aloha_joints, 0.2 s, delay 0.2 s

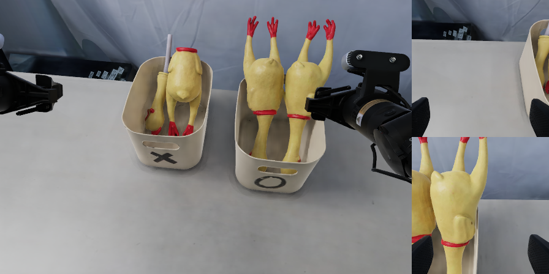R joints 12 100 -76 -25 16 33, 506 -213 238, 83 4 -56, 4 -100 -2, 88. L joints 7 87 -71 -12 32 15, 432 331 271, 77 0 -64, 0 -100 0, 88. Camera 71 -16 651, 61 8 -79, 12 -99 0
[0.120, 1.515, -1.234, -0.216, 0.551, 0.259, 0.89, 0.217, 1.754, -1.320, -0.440, 0.282, 0.573, 0.89]

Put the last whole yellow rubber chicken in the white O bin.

[0.120, 1.515, -1.234, -0.216, 0.551, 0.259, 0.90, 0.136, 1.590, -1.233, -0.044, 0.356, 0.088, 0.89]
